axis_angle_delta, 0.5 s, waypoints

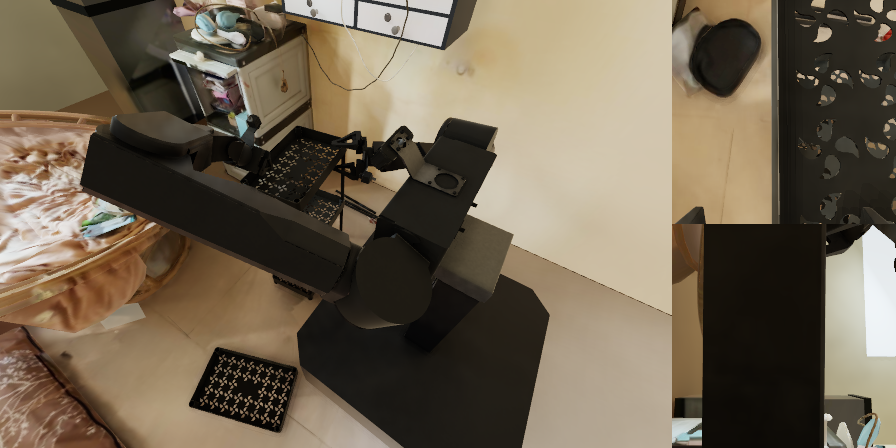R 333 -177 564, 84 54 1, -2 1 100, 90. L 488 -21 571, 8 -63 -77, -99 -12 0, 59. Camera -51 397 1097, 35 -52 -78, -83 -56 0

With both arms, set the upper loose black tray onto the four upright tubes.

right position: -5.8 -3.6 -0.1; rotation: 0.31 0.75 0.59 0.8; gripper: 9.2
left position: -0.8 2.4 6.6; rotation: -0.84 -0.22 0.49 1.0; gripper: 6.2
